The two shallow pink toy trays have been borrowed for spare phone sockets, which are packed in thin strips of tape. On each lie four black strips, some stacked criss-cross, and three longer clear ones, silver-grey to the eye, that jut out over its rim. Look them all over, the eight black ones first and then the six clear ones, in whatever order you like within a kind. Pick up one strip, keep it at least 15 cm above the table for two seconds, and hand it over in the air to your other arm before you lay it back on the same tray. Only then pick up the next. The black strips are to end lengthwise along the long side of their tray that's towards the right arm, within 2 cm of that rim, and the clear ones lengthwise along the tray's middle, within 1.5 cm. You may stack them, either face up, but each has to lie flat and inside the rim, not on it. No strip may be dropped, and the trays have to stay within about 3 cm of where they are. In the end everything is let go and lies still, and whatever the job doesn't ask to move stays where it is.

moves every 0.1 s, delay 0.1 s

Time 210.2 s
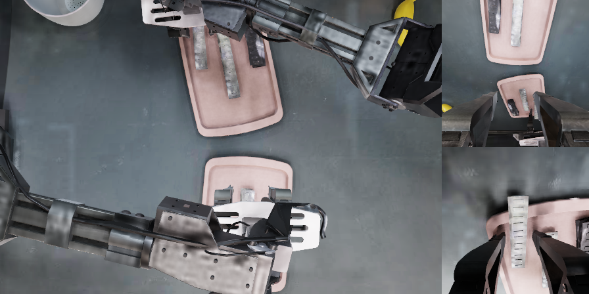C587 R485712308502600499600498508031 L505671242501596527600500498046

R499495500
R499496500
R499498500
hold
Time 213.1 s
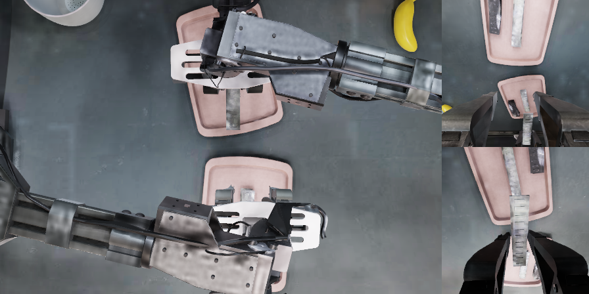C587 R502674276498600500600502500019 L506673242501596527600499498046

R517487470499502497490 L498504508
R509497483500501497490 L498501513
R505505492 L498500516
R502508497 L498498520
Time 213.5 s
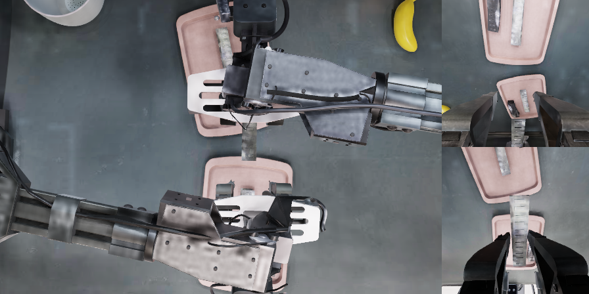C587 R506669268498600500600502498019 L506674245500596527600500498046

R501509498 L498496521
R501509498 L498494520
R501508498 L498494519
R501508498 L498494514
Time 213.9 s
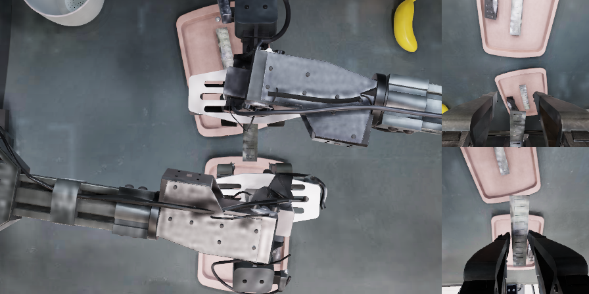C587 R506669268498600500600502498019 L506675251500596527600501499046

R500507499 L498494511
R500507500 L498494507
R500505500 L498494504
R500503500 L497494503
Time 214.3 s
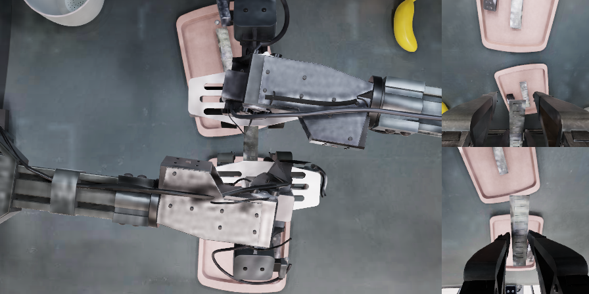C587 R506670268500600500600500498019 L506675254500596527600501499046

L497494502
L498494502
L499495502
L499497502
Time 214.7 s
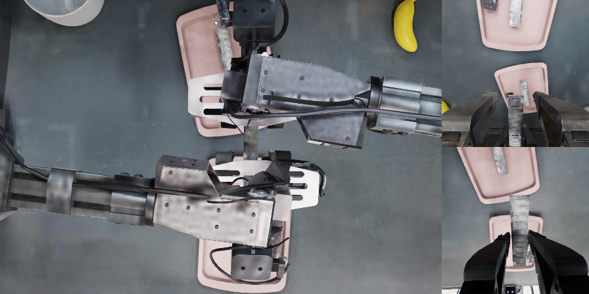C587 R506671268500600500600500498019 L506674254500596527600500498046

hold
hold
hold
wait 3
L500500500500500499465
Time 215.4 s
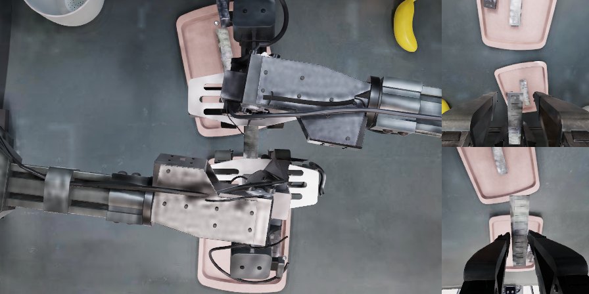C587 R506671268500600500600500498019 L505674254501596527600500498046

L500500500500500500465
L500500500500500500478
L501500499499500500495
L500500499499500500495
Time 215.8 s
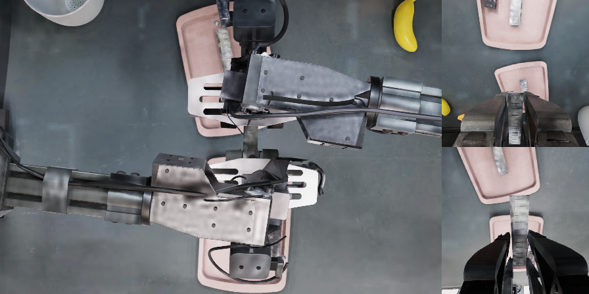C587 R506671268500600500600500498019 L505673254501596527600500498017

L501500500500500500495
L500500500500500500505
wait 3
R500500500500500500524
R500500500500500500524
R500500500500500500517
hold
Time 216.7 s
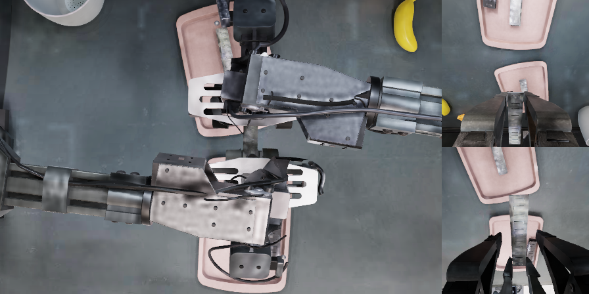C587 R506671268500600500600500498042 L505673254501596527600500498017

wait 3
R500499500 L500501499
hold
R500495515 L500506499
R500492529 L500511499
R501492554 L496525510498497500500
